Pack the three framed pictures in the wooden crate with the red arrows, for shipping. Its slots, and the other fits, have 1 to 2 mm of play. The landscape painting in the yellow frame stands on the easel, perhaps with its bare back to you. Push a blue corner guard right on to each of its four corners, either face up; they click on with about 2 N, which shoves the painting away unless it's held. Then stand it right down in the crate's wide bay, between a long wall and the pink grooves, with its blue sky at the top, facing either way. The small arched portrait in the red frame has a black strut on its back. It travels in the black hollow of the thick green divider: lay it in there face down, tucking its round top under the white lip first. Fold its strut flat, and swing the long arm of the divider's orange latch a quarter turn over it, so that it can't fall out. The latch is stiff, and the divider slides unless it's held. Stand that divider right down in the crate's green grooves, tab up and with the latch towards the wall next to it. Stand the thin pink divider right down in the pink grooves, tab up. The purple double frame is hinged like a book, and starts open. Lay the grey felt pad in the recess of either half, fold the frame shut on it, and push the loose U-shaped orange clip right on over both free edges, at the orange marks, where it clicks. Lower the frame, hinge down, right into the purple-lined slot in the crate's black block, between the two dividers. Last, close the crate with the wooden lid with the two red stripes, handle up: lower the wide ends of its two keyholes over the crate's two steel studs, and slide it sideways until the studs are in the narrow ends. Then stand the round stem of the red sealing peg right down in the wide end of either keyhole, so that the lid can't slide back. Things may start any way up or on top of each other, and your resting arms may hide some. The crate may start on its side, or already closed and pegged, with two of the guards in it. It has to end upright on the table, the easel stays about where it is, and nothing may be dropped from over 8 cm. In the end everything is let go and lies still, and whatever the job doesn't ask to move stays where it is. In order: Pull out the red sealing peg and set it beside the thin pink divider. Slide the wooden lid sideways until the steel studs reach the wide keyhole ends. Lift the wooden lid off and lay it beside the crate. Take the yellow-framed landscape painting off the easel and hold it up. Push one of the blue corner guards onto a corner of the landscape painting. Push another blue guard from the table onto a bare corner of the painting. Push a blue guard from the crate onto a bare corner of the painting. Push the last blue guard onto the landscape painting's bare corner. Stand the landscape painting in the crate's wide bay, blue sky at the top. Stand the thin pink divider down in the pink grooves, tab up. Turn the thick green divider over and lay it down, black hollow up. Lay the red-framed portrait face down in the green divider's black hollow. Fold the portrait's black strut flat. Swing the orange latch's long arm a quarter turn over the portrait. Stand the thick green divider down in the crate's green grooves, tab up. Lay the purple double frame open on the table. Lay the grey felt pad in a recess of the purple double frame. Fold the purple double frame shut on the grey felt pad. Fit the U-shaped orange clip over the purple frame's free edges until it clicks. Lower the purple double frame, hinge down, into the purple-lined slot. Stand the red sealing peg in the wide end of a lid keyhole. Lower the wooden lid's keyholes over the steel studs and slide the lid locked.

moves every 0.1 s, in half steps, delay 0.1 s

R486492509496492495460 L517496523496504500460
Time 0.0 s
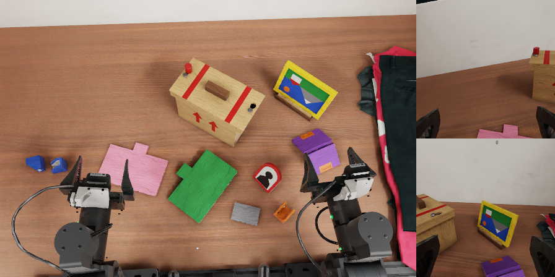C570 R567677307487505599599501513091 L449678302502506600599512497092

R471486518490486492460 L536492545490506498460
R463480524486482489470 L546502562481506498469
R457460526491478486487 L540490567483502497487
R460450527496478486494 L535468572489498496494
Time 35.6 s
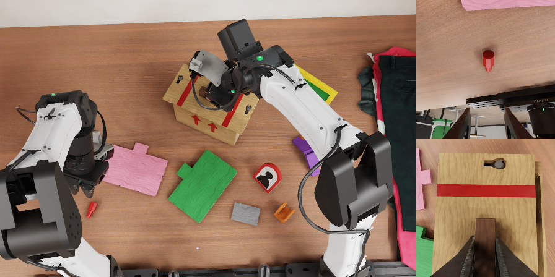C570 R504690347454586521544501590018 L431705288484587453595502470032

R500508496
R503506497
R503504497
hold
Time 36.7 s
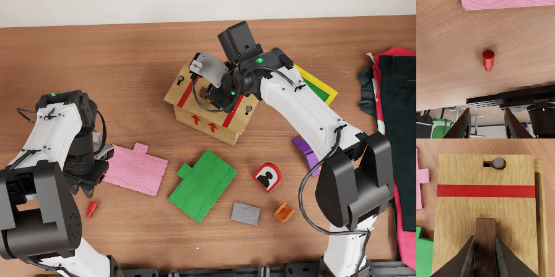C570 R504691347454586522544501590018 L431705288484587453595502470032

R505498487
R505498491
R501500497
hold
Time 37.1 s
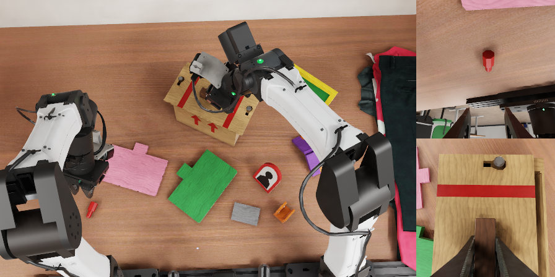C570 R505691346454586522544501590018 L431705288484587453595502470032

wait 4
R498498501
R496498500
R496498502
R497498503
R497498503
R497498503
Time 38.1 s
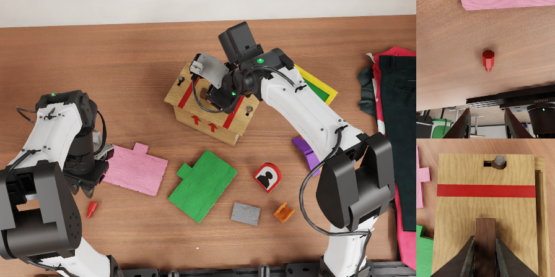C570 R505691346454586521544501590018 L431705288484587453595502470032

R497498503
R497498503
R497498503
R497498503
R497500503
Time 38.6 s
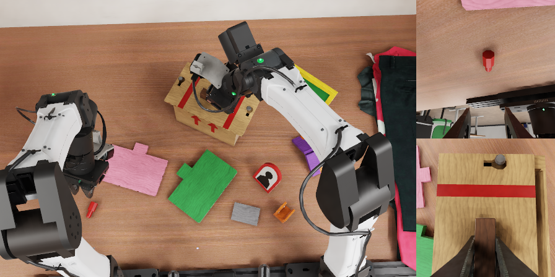C570 R505691346455587521544502590018 L431705288484587453595502470032

R497500503
R497500503
hold
hold
hold
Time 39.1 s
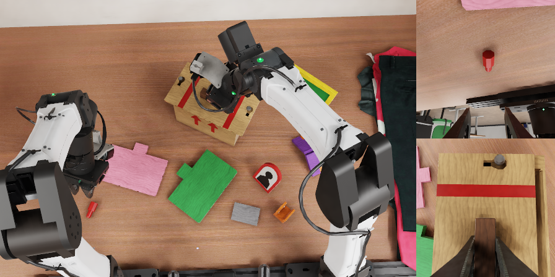C570 R505691346455587521545502589018 L431705288484587453595502470032

hold
R494502505
R491502509
R491502509
R493502503
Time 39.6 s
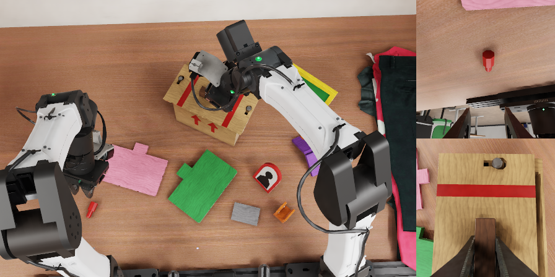C570 R504691347455587522545501590018 L431705288484587453595502470032

R496502500
R497502499
R497502499
R499500494
R502500490
R502500490
R502500490
R502500490
R502500490
R502500490
R502500490
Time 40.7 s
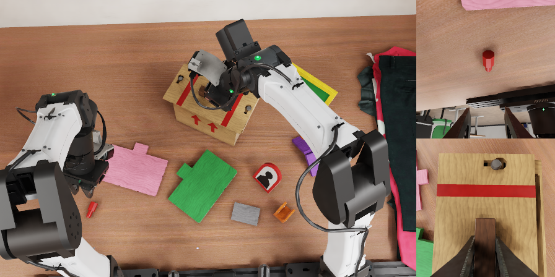C570 R504691347455587522545501589018 L431705288484587453595502470032

R502500490
R502500490
R500500491
R501500493
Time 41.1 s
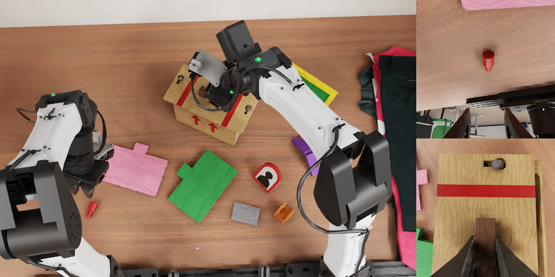C570 R504691347455586522545500590018 L431705288484587453595502470032

R500500496
R500500496
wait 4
R501498493
R503496488
R504496489
R500496496
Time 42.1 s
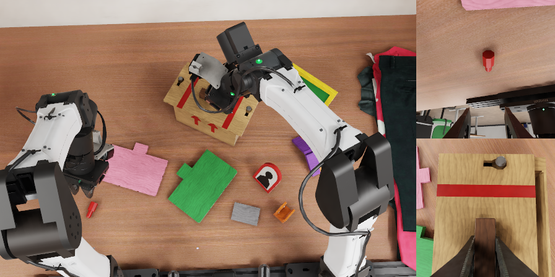C570 R504691345455587521544501590018 L431705288484587453595502470032

R498498505
R495500509
R495498509
R495498509
R495498509
R495498509
R493498510
R495498509
R495498509
R495498509
R495498509
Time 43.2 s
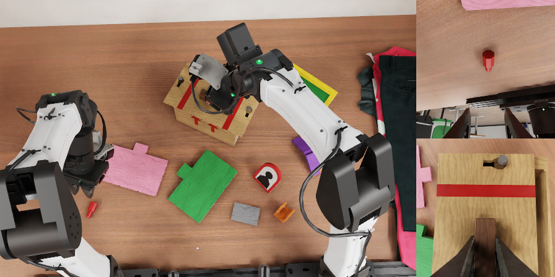C570 R504691345455587521544501590018 L431705288484587453595502470032

R496500506
R496500506
R498500505
R500500504
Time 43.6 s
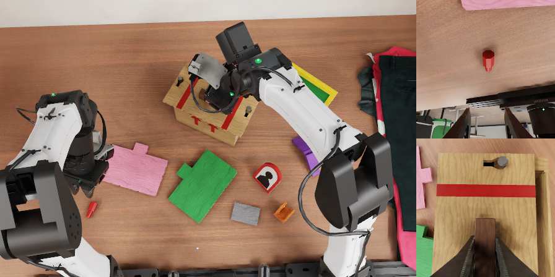C570 R504691345455587521544502590018 L431705288484587453595502470032

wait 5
R505500506
R511500510500502500500
R512500512
R510500508
R512500508
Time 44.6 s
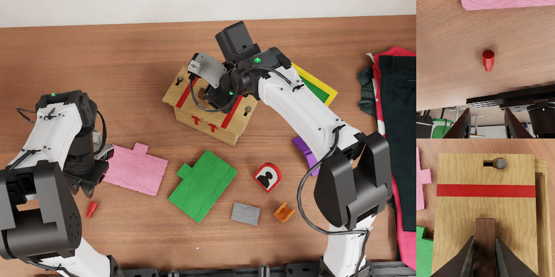C570 R504691346455587521544502590018 L431705288484587453595502470032

R506500504
R502500499500500500500
hold
hold
R504500500
R504500500
R504500500
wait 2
R504500498
R507502497
R507502497
R507502497
R507488497502500499500
R507474497505500502500
R507472497
R507472497
R507470497505500502500
R507468497505500502500
R507464497508500503500
R507460497508500503500
R507468497506500504500
R507474497505500502500
R507476497
R507476497
R507476497
R507476497
R507476497
R507476497
R505476497
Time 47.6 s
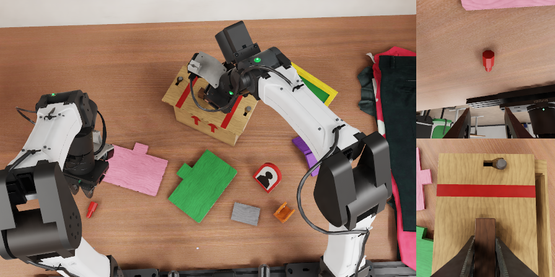C570 R504691346455587521544502590018 L431705288484587453595502470032

R504478500
R503478503
R503478503
R502480504
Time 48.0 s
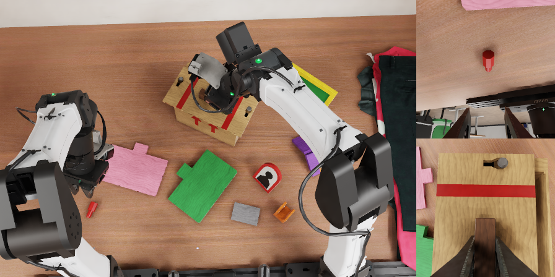C570 R504691345455587521544502590018 L431705288484587453595502470032

R502478504
R500480504
R497482503
R497486503
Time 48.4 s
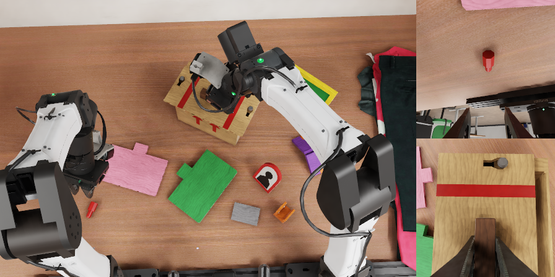C570 R505689345455586521545501590018 L431705288484587453595502470032

R495490504
R497494503
R495494504
R497496503
R497496503
R497494503
R497496503
R497494503
R497496503
R497496503
R497496503
R497510503497500499500
R497524503495500498500
R496530502494500496500
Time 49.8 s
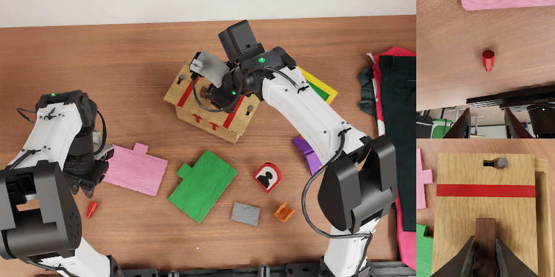C570 R505688345454586522545501590018 L431705288484587453595502470032

R498538501491500495500
R498542501491500495500
R498546501489500494500
R498550501489500494500
R498554501489500494500
R497556499489500494500
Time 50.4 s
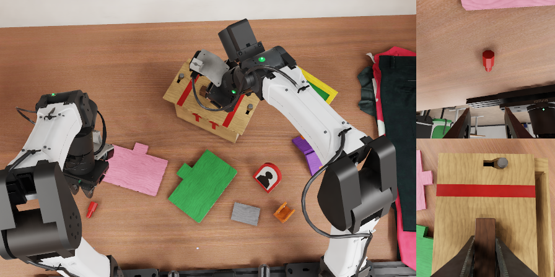C570 R505688346454586523545500590018 L431705288484587453595502470032

R499558498486500493500
R500558500488500492500
R501558502489500494500
R501554502489500494500
